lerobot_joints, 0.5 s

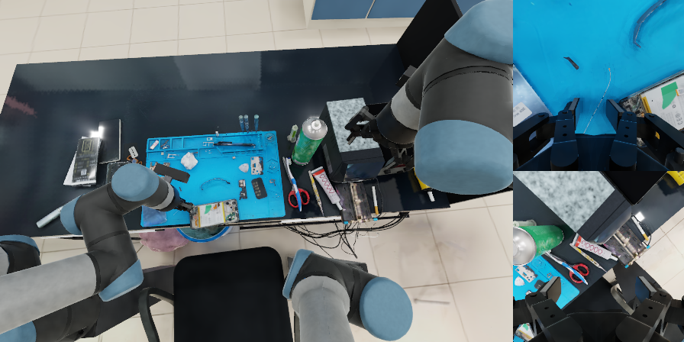R joints -204 -117 117 -88 -91 19, 320 -398 289, -4 0 -100, -67 -74 3, 85. L joints -245 -82 136 -144 -90 -43, 284 101 19, 0 0 -100, -38 -93 0, 33. Camera 138 -138 755, 31 -2 -95, -7 -100 0
{"right_j1.pos": -203.8, "right_j2.pos": -116.7, "right_j3.pos": 116.8, "right_j4.pos": -88.0, "right_j5.pos": -90.9, "right_j6.pos": 18.5, "right_grip.pos": 100, "left_j1.pos": -245.4, "left_j2.pos": -82.2, "left_j3.pos": 136.0, "left_j4.pos": -144.0, "left_j5.pos": -89.8, "left_j6.pos": -43.4, "left_grip.pos": 39}

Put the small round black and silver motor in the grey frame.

{"right_j1.pos": -203.8, "right_j2.pos": -116.7, "right_j3.pos": 116.8, "right_j4.pos": -88.0, "right_j5.pos": -90.9, "right_j6.pos": 18.5, "right_grip.pos": 100, "left_j1.pos": -246.2, "left_j2.pos": -83.9, "left_j3.pos": 137.8, "left_j4.pos": -144.0, "left_j5.pos": -89.9, "left_j6.pos": -44.3, "left_grip.pos": 40}
